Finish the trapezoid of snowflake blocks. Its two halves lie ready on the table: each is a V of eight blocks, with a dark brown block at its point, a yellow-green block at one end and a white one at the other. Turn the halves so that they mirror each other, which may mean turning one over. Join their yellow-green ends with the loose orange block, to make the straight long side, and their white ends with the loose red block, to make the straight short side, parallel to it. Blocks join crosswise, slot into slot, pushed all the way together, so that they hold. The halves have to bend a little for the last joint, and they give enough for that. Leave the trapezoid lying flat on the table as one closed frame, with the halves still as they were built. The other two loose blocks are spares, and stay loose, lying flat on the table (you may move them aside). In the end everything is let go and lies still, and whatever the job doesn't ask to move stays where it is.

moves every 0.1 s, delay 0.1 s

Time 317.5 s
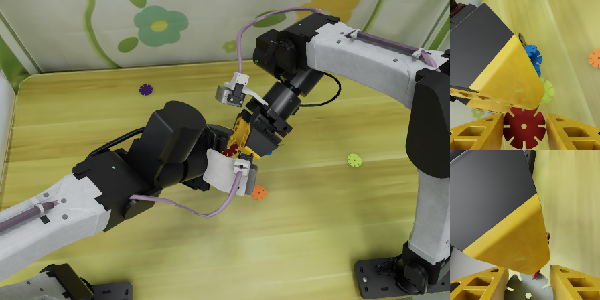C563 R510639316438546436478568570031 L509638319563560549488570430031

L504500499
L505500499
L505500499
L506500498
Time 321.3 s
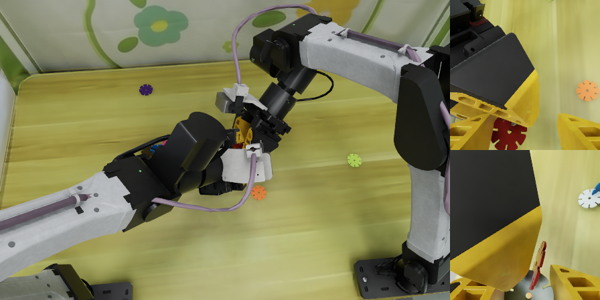C563 R513651323448562442464546581031 L515647321561562550522547415048

R518538540528489500490 L513549475473490492500
R519538541528489500490 L515550472472492492500
R519535533525489498490 L511551475472491493500
R517528518517491496490 L495543488479488498500
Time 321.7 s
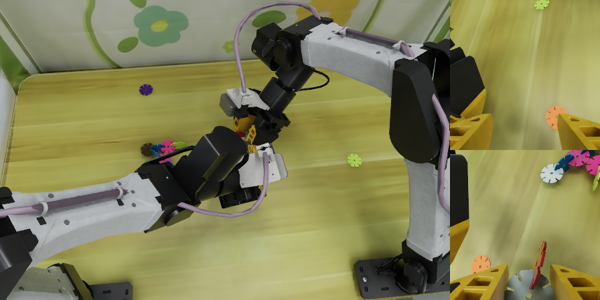C563 R514660336449575457453517586031 L525656315567564539531523408048

R520531512512493494490 L489537493483487500500
R522534510509494493490 L488533495486488501500
R522536509508495493490 L487535495487489502500
R522531506506497493490 L485532495489490504500
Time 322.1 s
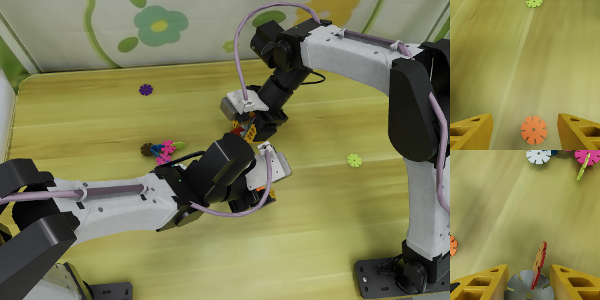C563 R515666340451580465446504584031 L528662315568564535539508408048

R520528502504498493490 L484528495491492505500
R519525501502499493490 L483525496493493505500
R518525500501500493490 L484524498495493505500
R518525499500500493490 L484523498495493505500
